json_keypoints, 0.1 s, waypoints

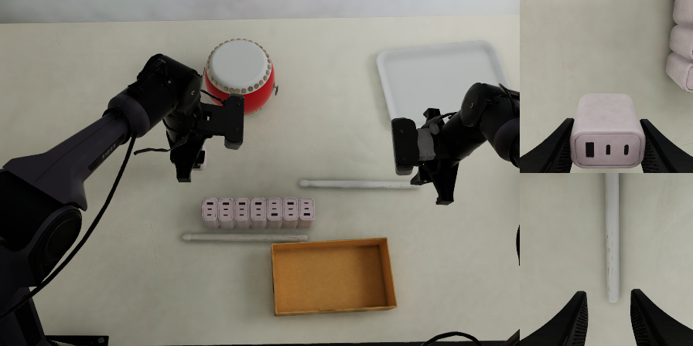R 348 -267 92, 0 17 -99, 100 4 0, 29. L 360 126 108, 1 -1 -100, -100 -3 -1, 43. Camera 17 -13 858, 38 3 -93, 5 -100 -1
{"right": {"points": [347.9, -286.5, 210.5, 323.2, -267.6, 92.1, 371.9, -265.5, 92.3]}, "left": {"points": [358.7, 127.3, 228.2, 328.7, 124.6, 107.8, 391.9, 126.7, 108.6]}}

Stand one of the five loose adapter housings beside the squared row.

{"right": {"points": [348.4, -286.4, 210.6, 322.7, -267.8, 92.2, 372.5, -265.4, 92.2]}, "left": {"points": [359.3, 121.5, 230.1, 334.0, 118.3, 109.8, 387.4, 120.8, 110.4]}}
